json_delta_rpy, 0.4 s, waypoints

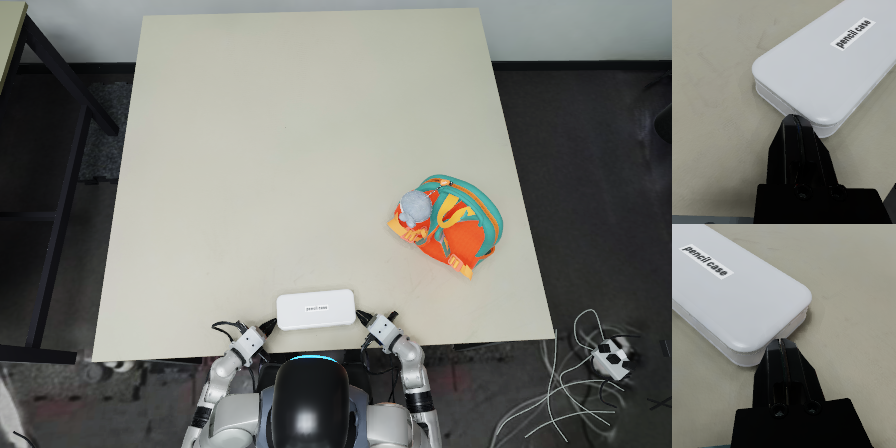R 235 -91 23, 58 73 -38, 80 -58 10, 0. L 199 128 23, 74 -55 -39, -63 -78 -9, 0. Camera 78 -31 1093, 35 1 -94, 7 -100 1

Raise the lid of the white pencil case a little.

{"right": {"position": {"x": -1.7, "y": 7.7, "z": 12.8}, "rotation": {"roll": -1.2, "pitch": 11.7, "yaw": 0.9}}, "left": {"position": {"x": 3.4, "y": 1.6, "z": 13.7}, "rotation": {"roll": -1.4, "pitch": 11.0, "yaw": -0.3}}}
